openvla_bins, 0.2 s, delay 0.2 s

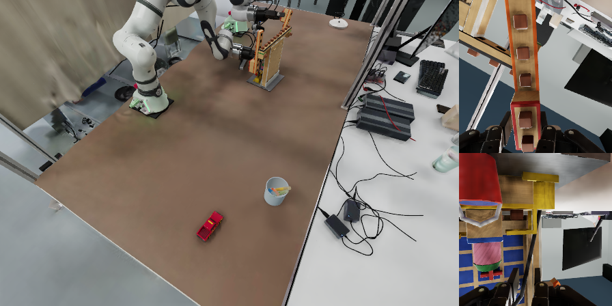R 243 -602 1313, 95 28 -15, 31 -78 55, 24. L 320 -807 1218, 84 33 -43, 53 -30 80, 37. Camera 850, -1 -58 -82

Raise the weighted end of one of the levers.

133 121 131 128 128 128 69 128 128 128 128 128 128 106
